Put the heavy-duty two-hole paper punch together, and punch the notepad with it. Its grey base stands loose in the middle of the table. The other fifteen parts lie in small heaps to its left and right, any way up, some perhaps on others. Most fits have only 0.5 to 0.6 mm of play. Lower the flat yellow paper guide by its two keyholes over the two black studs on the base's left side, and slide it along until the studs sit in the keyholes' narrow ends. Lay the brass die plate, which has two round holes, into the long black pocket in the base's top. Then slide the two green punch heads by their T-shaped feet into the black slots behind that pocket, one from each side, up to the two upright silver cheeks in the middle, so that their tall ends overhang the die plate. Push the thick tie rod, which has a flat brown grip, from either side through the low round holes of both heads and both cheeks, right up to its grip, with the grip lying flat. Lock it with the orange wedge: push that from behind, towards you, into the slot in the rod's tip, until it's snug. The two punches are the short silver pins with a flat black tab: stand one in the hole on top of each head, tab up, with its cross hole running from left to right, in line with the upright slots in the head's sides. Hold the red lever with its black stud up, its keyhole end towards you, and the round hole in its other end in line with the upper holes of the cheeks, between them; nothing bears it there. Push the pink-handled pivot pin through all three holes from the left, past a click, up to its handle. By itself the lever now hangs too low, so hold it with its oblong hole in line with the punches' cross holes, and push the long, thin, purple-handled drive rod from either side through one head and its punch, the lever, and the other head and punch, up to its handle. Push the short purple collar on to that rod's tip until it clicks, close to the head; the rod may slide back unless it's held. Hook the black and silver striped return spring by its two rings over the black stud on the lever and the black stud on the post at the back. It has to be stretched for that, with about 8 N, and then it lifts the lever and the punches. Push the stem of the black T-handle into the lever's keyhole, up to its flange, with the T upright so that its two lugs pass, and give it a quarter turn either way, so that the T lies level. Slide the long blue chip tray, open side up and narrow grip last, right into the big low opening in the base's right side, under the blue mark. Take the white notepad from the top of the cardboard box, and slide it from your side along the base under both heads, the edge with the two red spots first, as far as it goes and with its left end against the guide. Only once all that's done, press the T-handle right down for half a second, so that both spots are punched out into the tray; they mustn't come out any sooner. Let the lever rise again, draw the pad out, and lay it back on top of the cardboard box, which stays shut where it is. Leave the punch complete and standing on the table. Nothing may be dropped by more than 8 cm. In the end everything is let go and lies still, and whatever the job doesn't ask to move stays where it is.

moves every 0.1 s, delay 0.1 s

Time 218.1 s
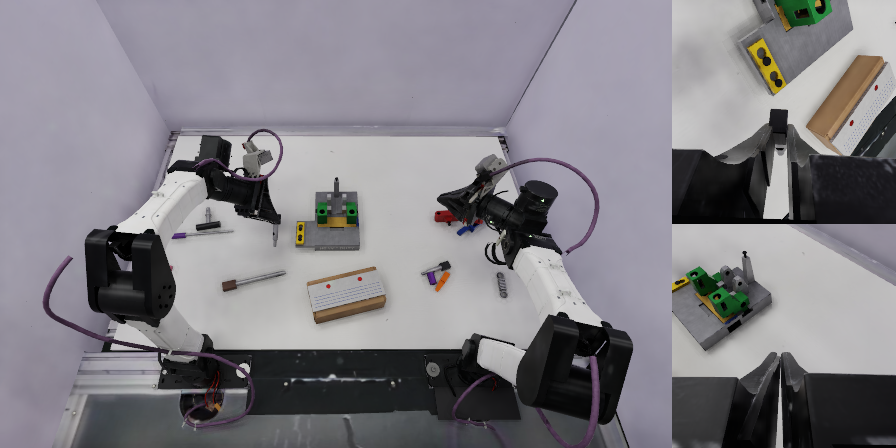C559 R563663366430518569570500571000 L465681363570568521568444453013

L540461522543530478490
L540454523545530478490
L540447524548530478490
L539447521548530479490
L538446519548530479490
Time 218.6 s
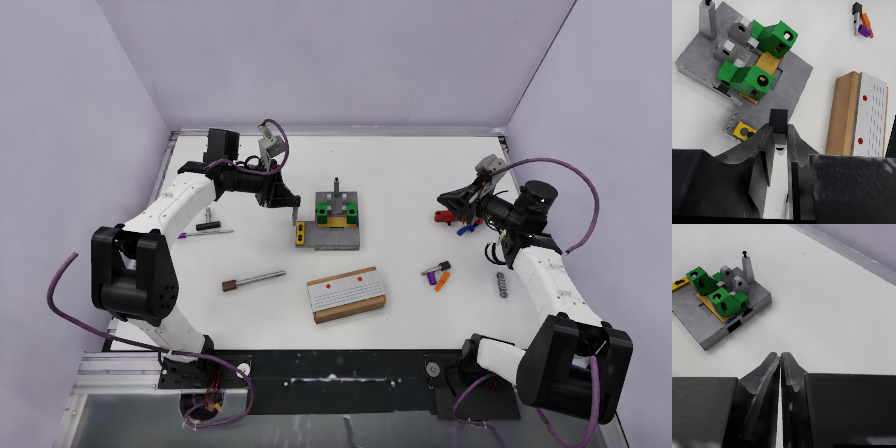C559 R563663366430518569570500571000 L478671370589542519536462415013

L534449518546527481490
L530453517543524482490
L522477510532518487490
L514499504521513490490
L508511501512509493490
